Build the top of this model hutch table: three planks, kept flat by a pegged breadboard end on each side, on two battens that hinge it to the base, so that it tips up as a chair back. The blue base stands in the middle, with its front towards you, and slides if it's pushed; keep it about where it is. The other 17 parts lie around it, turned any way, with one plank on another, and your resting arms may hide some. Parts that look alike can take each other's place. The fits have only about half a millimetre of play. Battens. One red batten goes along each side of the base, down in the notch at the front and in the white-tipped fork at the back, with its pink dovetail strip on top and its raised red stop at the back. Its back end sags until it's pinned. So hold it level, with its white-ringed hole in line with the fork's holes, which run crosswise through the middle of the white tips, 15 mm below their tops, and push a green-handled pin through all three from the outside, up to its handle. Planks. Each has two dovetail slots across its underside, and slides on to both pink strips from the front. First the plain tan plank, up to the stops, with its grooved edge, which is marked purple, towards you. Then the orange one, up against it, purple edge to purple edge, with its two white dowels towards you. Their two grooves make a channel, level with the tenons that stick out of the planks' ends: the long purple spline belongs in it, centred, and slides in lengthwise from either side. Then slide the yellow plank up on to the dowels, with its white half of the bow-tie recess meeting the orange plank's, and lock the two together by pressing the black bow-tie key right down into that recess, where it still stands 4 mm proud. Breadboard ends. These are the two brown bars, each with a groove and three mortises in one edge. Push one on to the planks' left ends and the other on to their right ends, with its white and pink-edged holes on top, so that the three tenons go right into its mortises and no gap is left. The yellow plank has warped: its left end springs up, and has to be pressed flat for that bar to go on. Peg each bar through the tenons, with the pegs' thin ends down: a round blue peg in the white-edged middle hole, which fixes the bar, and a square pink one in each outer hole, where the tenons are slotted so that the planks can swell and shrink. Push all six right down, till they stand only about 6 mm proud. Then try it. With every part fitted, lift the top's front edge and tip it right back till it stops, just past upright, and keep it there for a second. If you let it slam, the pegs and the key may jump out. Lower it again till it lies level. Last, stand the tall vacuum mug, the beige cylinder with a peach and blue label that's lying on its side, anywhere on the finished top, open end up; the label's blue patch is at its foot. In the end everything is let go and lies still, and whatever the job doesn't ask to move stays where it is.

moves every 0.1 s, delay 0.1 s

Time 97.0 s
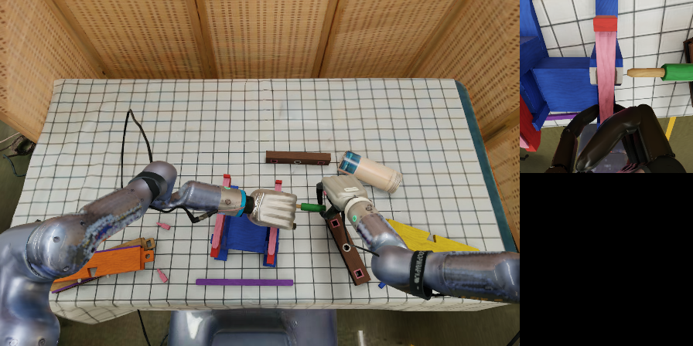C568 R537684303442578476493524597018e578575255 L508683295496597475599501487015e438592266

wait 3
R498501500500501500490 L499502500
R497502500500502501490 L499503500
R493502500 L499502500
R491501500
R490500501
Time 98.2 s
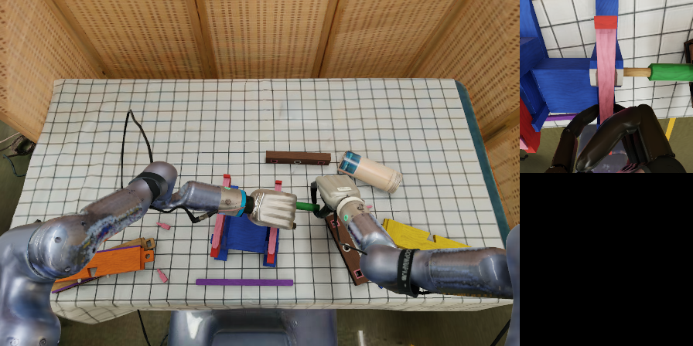C568 R534685304441578478495524597018e575576257 L508684295496597475599501487015e438592266

R490500500
R490500500
R491499500
R491499499
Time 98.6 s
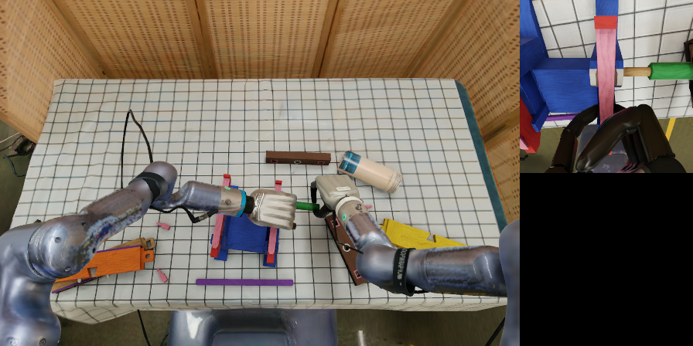C568 R534685304442578478496524597017e574576258 L508684295496597475599501487015e438592266

R491499499
R491499499
R491499499
R491499499
R491499499
R491499499
R491498499
R491498499
R491499499
R491499499
R494498498
R497498498
R500499497
R501500497
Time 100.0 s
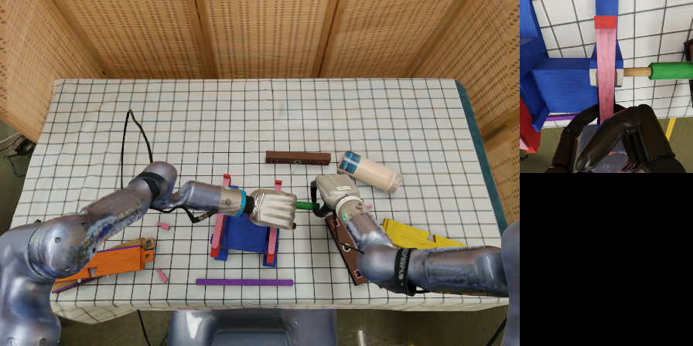C568 R534684304441578478495523597017e574576258 L508684295496597475599501487015e438592266

R500501497
R500501496
R500501496
R500501497
R500502497
R500502497
R500501497
R500501497
R500501498
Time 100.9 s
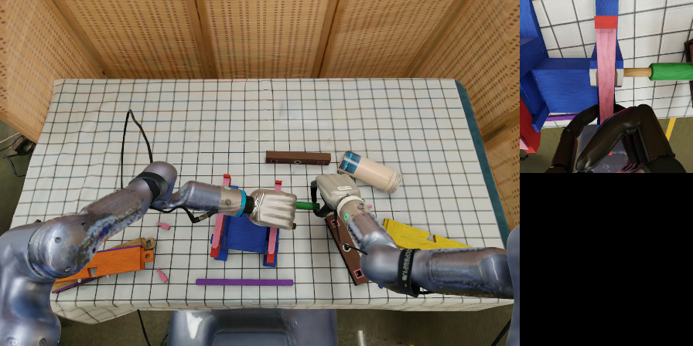C568 R534684304441578478494523597017e575576257 L508684295496597475599501487015e438592266

R500501498
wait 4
R502501499
R504500499
R504500499 L500498500
R502500500 L501495500501500500490
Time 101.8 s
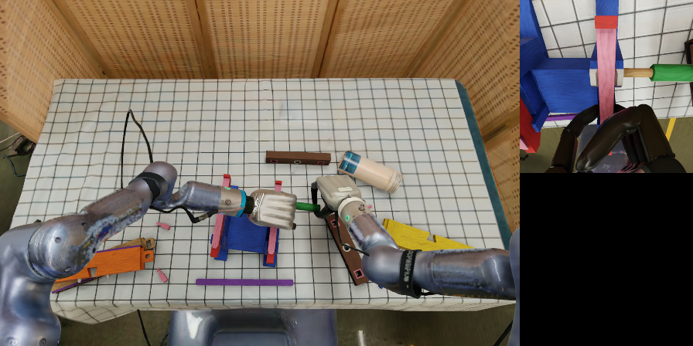C568 R534684303441577477494524597017e576576257 L508684295496597475599501487015e438592266

L501495501
L501496502
R501500502 L502496504
R501500502 L502496504
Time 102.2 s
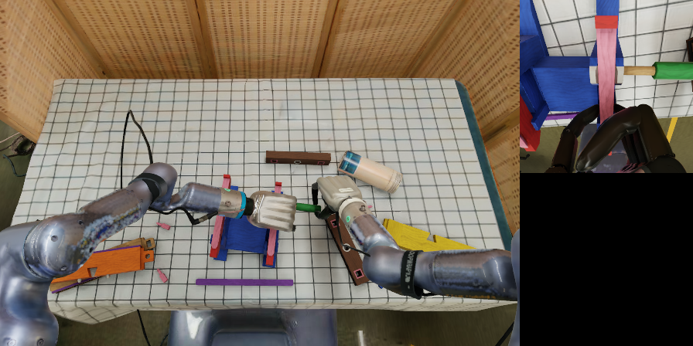C568 R534685303441577477494524597017e576576257 L507684294495597475599502487015e438591266

R501500502 L502496504
L502496504
R497500502 L502496504
R494499502 L502496504
R495499502 L502496504
R495499502 L502496504
R492499503 L502496503
